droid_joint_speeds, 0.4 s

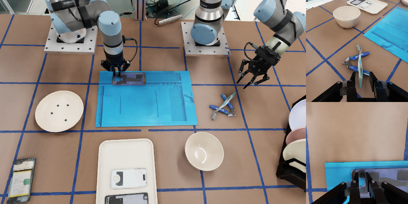R joints 114 -88 142 -144 -90 -157, 268 -113 26, -1 0 -100, 0 100 0, 17. L joints -29 -80 -143 -64 52 115, 382 447 108, 42 -49 -76, -74 -67 2, 32. Camera 853 -12 814, -48 7 -88, 4 100 7

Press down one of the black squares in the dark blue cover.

[0.05, 0.08, -0.02, -0.06, 0.00, 0.05, 0.81, 0.00, 0.00, 0.00, 0.00, 0.00, 0.00, 0.63]
